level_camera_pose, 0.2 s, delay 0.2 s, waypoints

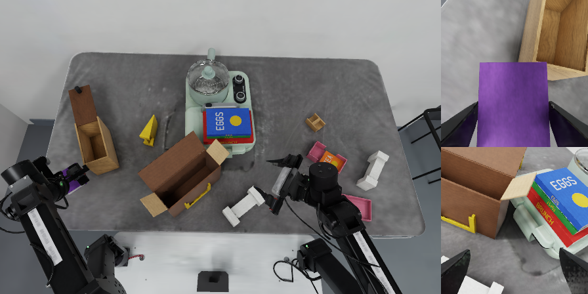R 152 719 215, -67 56 48, 46 -18 87, 80. L -413 772 210, -12 87 47, 83 -17 54, 60. Camera 941, 4 92 39, 100 -4 0
R538680304433556548546482587080 L397693303488587547583483554060

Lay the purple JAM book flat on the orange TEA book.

R523664294417528548546487588080 L424676307526586543571452551018
